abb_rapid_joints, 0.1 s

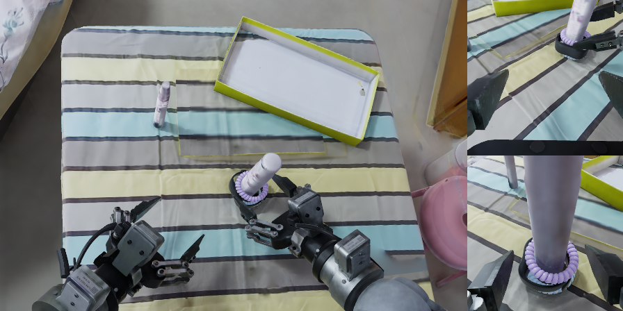R joints -75 65 -10 94 12 -6 12, 379 -12 44, 75 43 -51, 52 -85 5, 71. L joints 83 -44 1 -98 -23 -11 10, 323 115 80, 63 -64 -44, -70 -72 5, 84. Camera 140 201 850, 34 -21 -92, -8 -98 19
T_ROB_R: MoveAbsJ [-75.3,64.8,-10.1,93.7,12.5,-5.9,12.5], vmax, fine, tool0;
T_ROB_R: g_MoveTo 70.8;
T_ROB_L: MoveAbsJ [83.2,-43.5,1.3,-98.5,-22.6,-11.1,10.2], vmax, fine, tool0;
T_ROB_L: g_MoveTo 83.7;

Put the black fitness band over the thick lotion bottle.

T_ROB_R: MoveAbsJ [-79.9,60.9,-9.1,100.2,12.8,-6.6,13.8], vmax, fine, tool0;
T_ROB_R: g_MoveTo 71.7;
T_ROB_L: g_MoveTo 83.9;
